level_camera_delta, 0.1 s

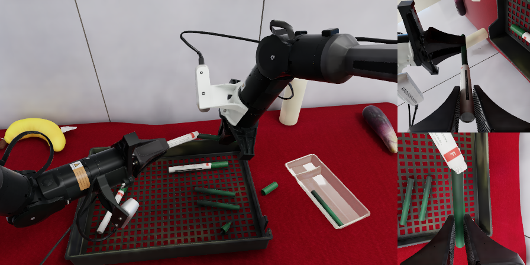R 40 425 436, -34 92 22, -6 -25 97, 8. L -81 400 383, 79 16 59, -37 89 25, 13. Camera 570, -2 69 73, 100 3 0

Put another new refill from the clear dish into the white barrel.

R498499504504487496492 L500500501500499500487
